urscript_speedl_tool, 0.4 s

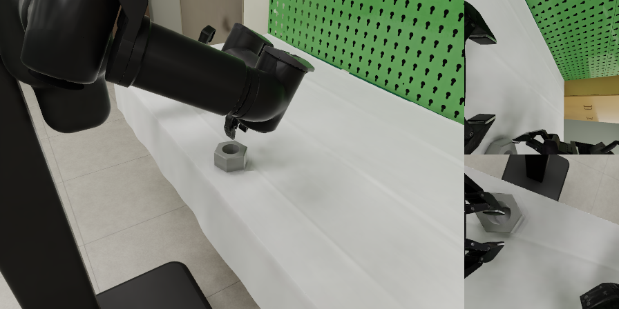R 12 554 893, -16 98 14, 67 0 74, 45. L 19 504 1101, 85 36 -39, -46 12 -88, 105. Camera 645, 0 58 81, 100 0 0

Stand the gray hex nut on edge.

speedl(in_tool([-0.032, -0.008, 0.059, 0.00, -0.01, 0.08]), a=5) # right
rq_move(148) # right
speedl(in_tool([0.000, 0.000, 0.000, 0.00, 0.00, 0.00]), a=5) # left
rq_move(0) # left
